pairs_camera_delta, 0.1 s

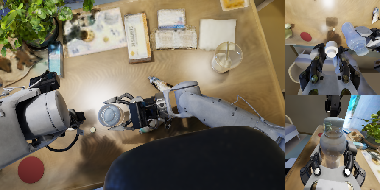R -103 62 889, -98 20 -2, -20 -98 5, 72. L -192 74 816, 2 13 99, 95 -31 3, 41. Camera 1059, 0 -16 -99

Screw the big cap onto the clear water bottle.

R: position x=-9 y=+4 z=+1 rotation rx=-0.3 ry=+0.2 rz=-1.0 grip=-11 | L: position x=+17 y=-6 z=-23 rotation rx=+0.3 ry=+0.2 rz=+5.0 grip=-11
